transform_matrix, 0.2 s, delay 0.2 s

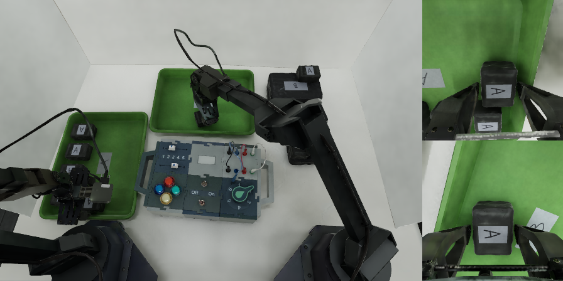R 446 41 29, -1 0 -100, 94 34 -1, 60. L 144 381 32, 0 0 -100, -100 0 0, 61. Camera -3 0 746, 44 3 -90, 1 -100 -2
right matrix: -0.337 0.941 -0.011 0.446 0.941 0.337 0.002 0.041 0.005 -0.010 -1.000 0.029; gripper: 0.060
left matrix: -0.002 -1.000 0.002 0.144 -1.000 0.002 0.002 0.381 -0.002 -0.002 -1.000 0.032; gripper: 0.061

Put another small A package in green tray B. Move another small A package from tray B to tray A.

right matrix: -0.338 0.941 -0.008 0.447 0.941 0.338 0.003 0.041 0.005 -0.006 -1.000 0.039; gripper: 0.057
left matrix: -0.003 -1.000 0.002 0.144 -1.000 0.003 0.003 0.381 -0.003 -0.002 -1.000 0.042; gripper: 0.057
